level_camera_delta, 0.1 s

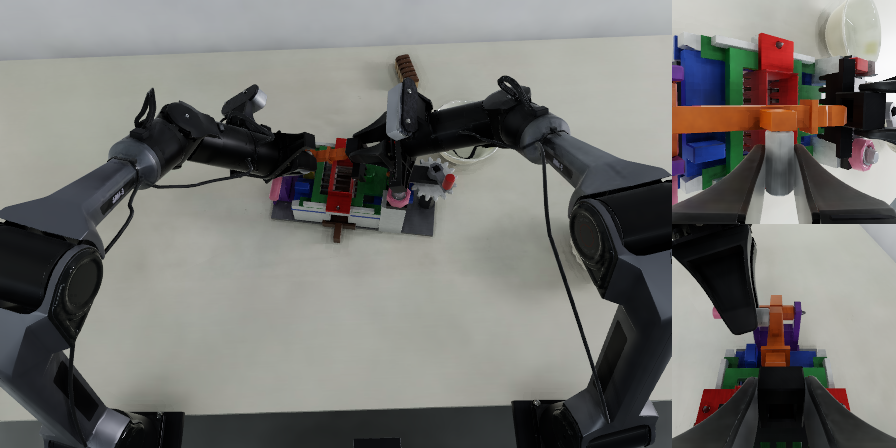R 22 671 417, -86 50 12, 14 0 99, 26. L -64 687 398, 65 73 22, 75 -65 -9, 15. Camera 830, -2 92 40, 100 2 0

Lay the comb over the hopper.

R500501497500499500474 L500500500500500500485
